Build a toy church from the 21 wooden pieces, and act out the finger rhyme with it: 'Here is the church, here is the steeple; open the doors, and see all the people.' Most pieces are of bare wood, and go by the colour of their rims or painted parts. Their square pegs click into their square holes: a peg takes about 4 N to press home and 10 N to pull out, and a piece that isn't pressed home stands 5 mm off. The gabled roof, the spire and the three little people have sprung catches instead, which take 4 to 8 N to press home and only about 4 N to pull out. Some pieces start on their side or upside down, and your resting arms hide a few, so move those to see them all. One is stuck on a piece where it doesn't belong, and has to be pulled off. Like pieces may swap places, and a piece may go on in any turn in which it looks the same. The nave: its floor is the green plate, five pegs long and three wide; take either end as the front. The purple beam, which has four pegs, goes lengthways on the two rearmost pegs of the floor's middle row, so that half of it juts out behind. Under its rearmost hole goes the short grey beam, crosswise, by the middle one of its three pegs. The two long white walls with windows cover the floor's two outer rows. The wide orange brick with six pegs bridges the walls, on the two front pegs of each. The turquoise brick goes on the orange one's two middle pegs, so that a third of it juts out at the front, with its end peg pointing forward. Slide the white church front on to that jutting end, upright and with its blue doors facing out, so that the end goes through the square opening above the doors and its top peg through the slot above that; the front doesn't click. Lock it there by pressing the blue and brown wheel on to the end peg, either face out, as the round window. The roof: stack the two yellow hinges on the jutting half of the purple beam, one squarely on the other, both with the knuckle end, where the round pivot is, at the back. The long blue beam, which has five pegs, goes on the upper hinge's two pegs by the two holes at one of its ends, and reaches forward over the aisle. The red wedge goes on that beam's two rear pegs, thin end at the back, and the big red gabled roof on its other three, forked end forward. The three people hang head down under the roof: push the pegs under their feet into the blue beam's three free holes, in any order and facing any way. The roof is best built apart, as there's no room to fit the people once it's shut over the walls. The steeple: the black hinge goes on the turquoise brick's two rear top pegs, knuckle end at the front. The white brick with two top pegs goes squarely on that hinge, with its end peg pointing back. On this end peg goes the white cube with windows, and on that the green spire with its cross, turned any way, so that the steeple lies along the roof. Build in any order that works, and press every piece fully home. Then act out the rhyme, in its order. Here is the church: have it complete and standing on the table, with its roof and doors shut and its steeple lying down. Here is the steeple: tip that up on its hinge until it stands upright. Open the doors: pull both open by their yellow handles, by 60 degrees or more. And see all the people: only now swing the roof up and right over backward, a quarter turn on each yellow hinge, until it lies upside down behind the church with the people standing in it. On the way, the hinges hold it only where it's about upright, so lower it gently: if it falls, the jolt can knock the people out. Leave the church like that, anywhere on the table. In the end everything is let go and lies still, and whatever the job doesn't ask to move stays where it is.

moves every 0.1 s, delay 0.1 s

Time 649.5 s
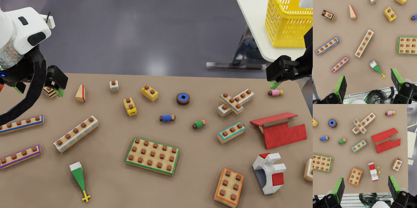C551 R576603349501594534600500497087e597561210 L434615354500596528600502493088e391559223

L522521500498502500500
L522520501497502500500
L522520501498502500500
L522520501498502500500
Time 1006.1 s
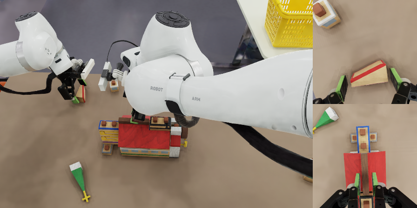C551 R486655364473596502505500600026e580559276 L428692417526597497487500401084e397578311

R502491499
R502494499
R501497500
hold
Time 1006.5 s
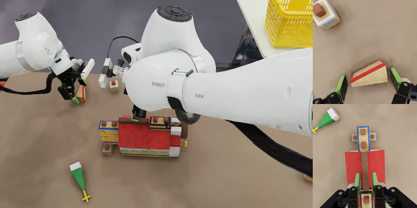C551 R487652364473596502505500600026e581559275 L428692417526596496487500401084e397578311

hold
hold
R500499502499501501523 L500500500500500500460
R501499504498503502523 L500500500500500500460
R501500509495506505521 L500500500500500500460
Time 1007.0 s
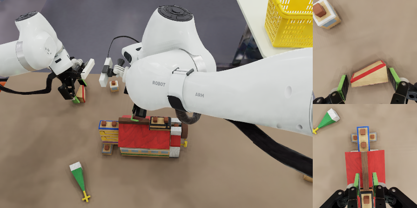C551 R487652364472596501506500600032e581559275 L428692417526596496487500401076e397578312

R501500512493509508512 L500500500500500500460
R501500516492510510500 L500501500500500500460
R501500517491511510500 L500500500501500500460
R500500516490511509500 L500496500501500500460
